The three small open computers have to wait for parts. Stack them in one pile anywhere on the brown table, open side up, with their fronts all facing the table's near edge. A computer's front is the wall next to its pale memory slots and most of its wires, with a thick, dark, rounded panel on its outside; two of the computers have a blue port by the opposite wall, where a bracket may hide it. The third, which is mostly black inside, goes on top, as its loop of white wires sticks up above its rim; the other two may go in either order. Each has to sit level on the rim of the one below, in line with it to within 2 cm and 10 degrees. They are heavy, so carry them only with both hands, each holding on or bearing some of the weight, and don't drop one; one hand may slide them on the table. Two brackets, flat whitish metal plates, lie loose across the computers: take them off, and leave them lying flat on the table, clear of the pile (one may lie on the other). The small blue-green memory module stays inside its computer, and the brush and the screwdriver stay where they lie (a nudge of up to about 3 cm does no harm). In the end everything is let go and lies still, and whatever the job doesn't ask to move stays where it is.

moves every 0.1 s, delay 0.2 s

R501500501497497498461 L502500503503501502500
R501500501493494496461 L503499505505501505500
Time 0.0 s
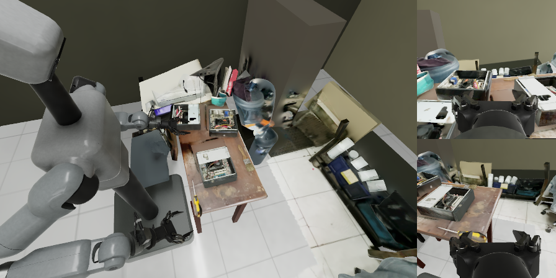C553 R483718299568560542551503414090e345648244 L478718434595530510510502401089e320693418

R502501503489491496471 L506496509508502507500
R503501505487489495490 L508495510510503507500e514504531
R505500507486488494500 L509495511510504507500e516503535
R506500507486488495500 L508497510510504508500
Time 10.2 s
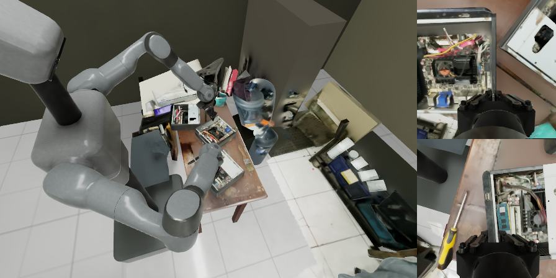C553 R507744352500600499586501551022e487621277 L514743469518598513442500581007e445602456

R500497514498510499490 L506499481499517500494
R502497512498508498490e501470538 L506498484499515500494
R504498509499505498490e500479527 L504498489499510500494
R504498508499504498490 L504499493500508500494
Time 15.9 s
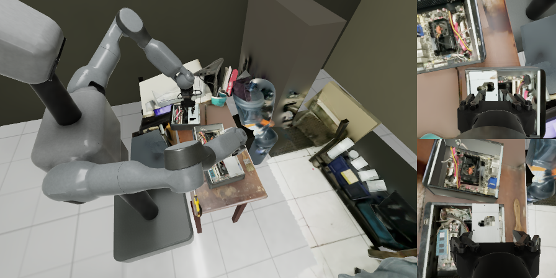C553 R538729389507595531594484530089e488604304 L474729469502600501400502500033e414590478

R494506499 L494504498e497505504
R494506499 L495504499e497505504
R494506499 L495504498
R495504499 L495503499
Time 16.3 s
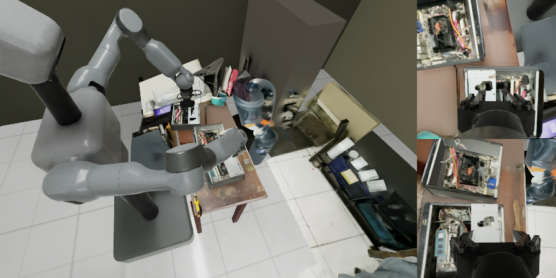C553 R538730389507594532594483529089e489606303 L473729469502600502400502498033e413591479

R496503499 L496503499
R498502499 L497502500
L498501500
hold
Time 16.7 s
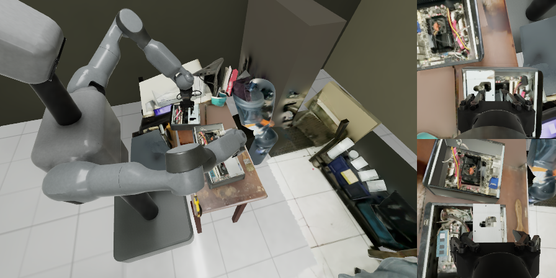C553 R537731389506595532594484530089e489606303 L472730469501600502400501498033e413591479

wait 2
R498510503 L500507501504501500500
R495519506500502500500 L501513501509502500500
R494516505 L500510498506502501500
R496514502 L500510497505502500500
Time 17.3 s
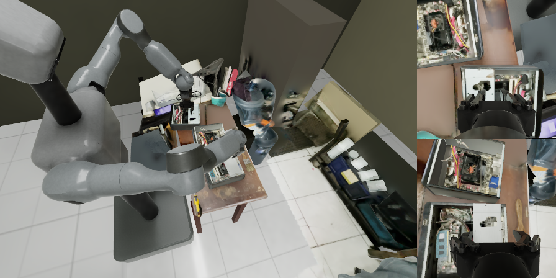C553 R537733390506595532594484529089e489607303 L472732470501600506400501498033e415592479

R500514502 L501512500506502500500
R500512502 L500510497504502501500
R504506503499499502500e503514503 L501507499
R509502503498499504500e502515506 L502506500
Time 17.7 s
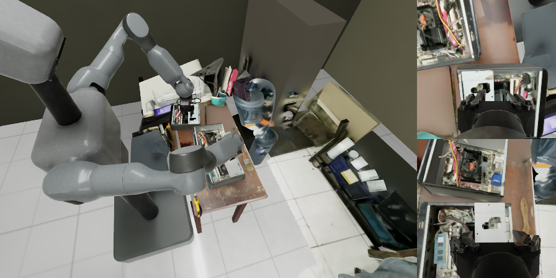C553 R536739390506595532595485528089e490611305 L471736469500599514400500500033e421593476

R510501505499501504500 L502506500
R509501505 L503505500
R505500505500500501500 L502503500
R504501504499500504500 L502502500
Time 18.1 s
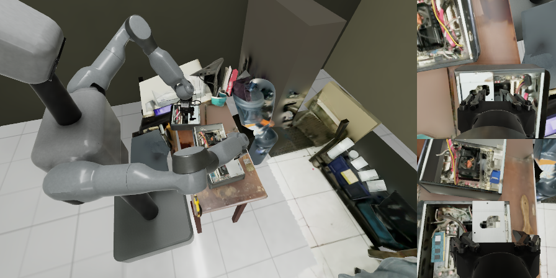C553 R538741391501595530595490529089e491616307 L471739469500599515400500500033e423595475

R505501504498500506500 L502503500
R507502504498500506500 L502504500
R506502504498500505500e501519511 L502503499
R504502503e501514504 L503501499
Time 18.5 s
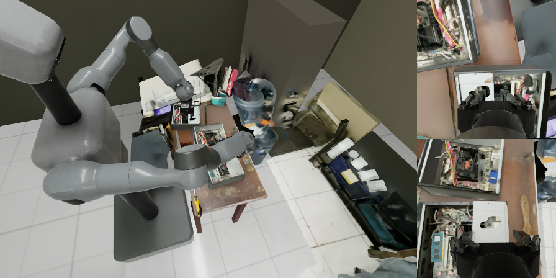C553 R540741391494596528596497529089e491619311 L471740469500599515400500500033e423596475

R501501505 L503500500
R499500502 L502500500
R500499501
hold
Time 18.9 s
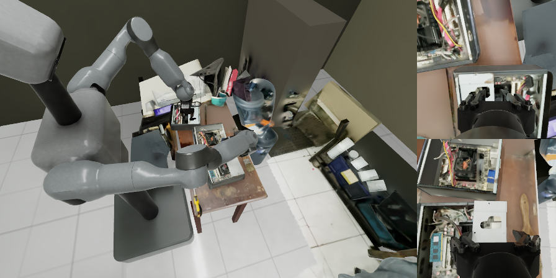C553 R541742392491596527596501529089e491624314 L471741469500599515400500500033e424596475

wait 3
R500499501500500500469 L501499500500500500467
R500499501500500500469 L501499500500500500467
R500499500500500499478 L500499500500500500478
R501499500500500500485 L500499500500500500490
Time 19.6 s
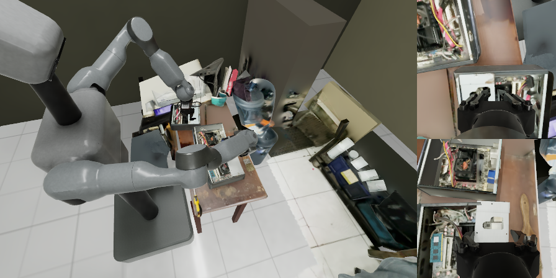C553 R541742392491596527596501529077e491624314 L472741469500599515400500501017e424596475

R500494499500500500485 L500494500500500500490
R501491500501500499485e501500491 L500490500500500500490
R500483500e501496489 L500483501
R500477501 L498478501
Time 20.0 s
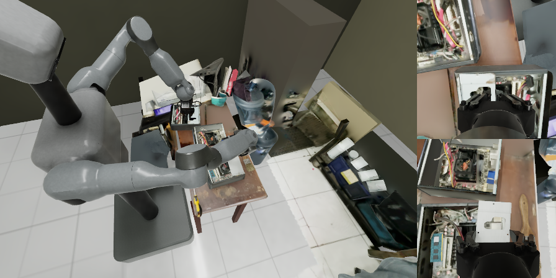C553 R541741392492596526596500529074e491623313 L472739469501599515400500501011e423595475

R500484501 L499486501
R501493501 L499496500
L497501501
L498501501
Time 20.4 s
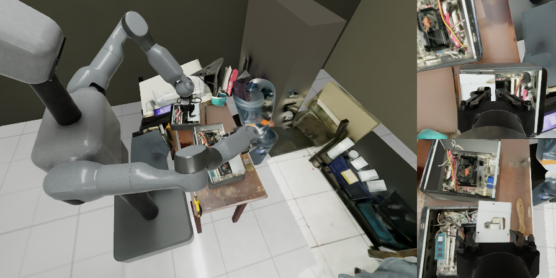C553 R541734392492596527596500529074e491620310 L472733469501599515400501501011e420591475

L498501501
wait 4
R500497494499505501490 L503492502500504500490
R500493488498509501490 L507484504499507500490
R503492483498514500490 L515483508499512500490
R504494480497517500490 L519487511500516500490
R503497477497518500490 L520492512500517499490
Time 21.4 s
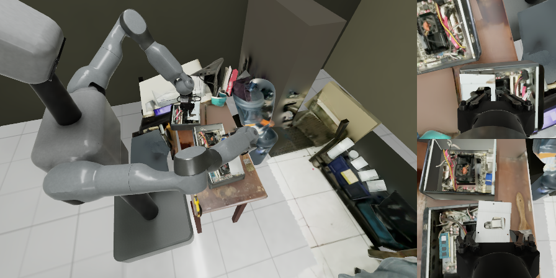C553 R541734389494596526598501519074e491619307 L473730470501599513400500509011e419589475

R503497478498518500490 L520494512500516499490
R502498477499518500490 L519496512500516500490
R502499477499518500490e496482488 L520498511500517500490
R501500477499518500490e495470499 L520499512500516499490e503507502
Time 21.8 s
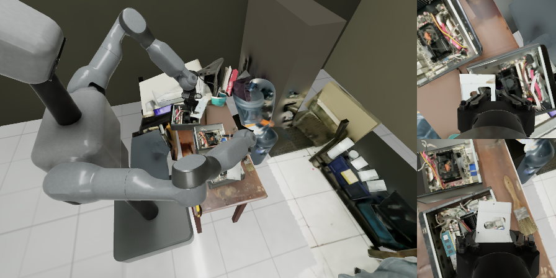C553 R542733380500598522600502492074e491616299 L480727474504599512406500533011e420588473

R506500473496518498490 L519500512500516499490e502508503
R505500474497518498490 L520500510499516499490
R503501474498517499490 L521500510500517499490
R502501473499518499490 L521499511500517499490
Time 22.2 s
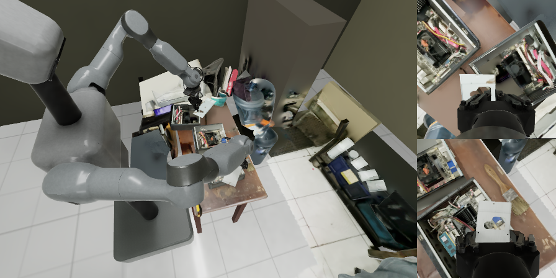C553 R543733371506598520593501465074e489608296 L487727478507599509417500555011e421590473

R503500473499519498490e495486492 L521500509500517499490
R502501475500518499490e495485493 L521501510501516499490
R504500475500518498490 L521502509501517499490
R504502474500518498490 L521504510500517498490
